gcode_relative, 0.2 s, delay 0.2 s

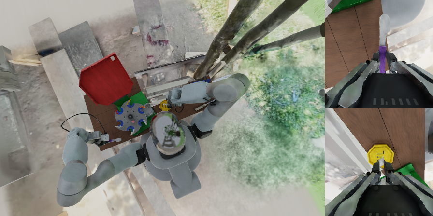R 252 -106 490, 8 14 -99, -87 49 0, 11. L 154 421 508, -22 -18 -96, -96 21 18, 18. Camera 51 23 1626, 17 -7 -98, -37 -93 0

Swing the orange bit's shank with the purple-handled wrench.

T1 G91 G1 X0.0 Y0.0 Z0.0 A0.0 B0.0 C0.0 S0.0
T2 G91 G1 X21.3 Y-15.8 Z32.1 A0.1 B-2.0 C0.7 S0.0
